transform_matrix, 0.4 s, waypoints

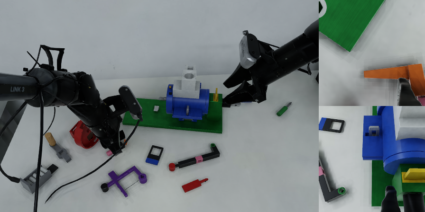R 453 -125 109, 11 71 -70, 99 -16 -1, 50. L 378 149 26, 21 -18 -96, -90 -43 -12, 25. Camera -12 20 547, 69 4 -72, 0 -100 -5
right matrix: 0.123 0.987 0.107 0.453 0.690 -0.163 0.705 -0.125 0.713 -0.014 -0.701 0.109; gripper: 0.050
left matrix: 0.391 -0.896 0.212 0.378 -0.886 -0.429 -0.178 0.149 0.251 -0.118 -0.961 0.026; gripper: 0.025

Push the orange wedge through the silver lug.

right matrix: 0.121 0.987 0.110 0.453 0.699 -0.163 0.696 -0.126 0.705 -0.008 -0.710 0.108; gripper: 0.051
left matrix: 0.392 -0.895 0.214 0.380 -0.884 -0.431 -0.181 0.149 0.254 -0.118 -0.960 0.026; gripper: 0.000
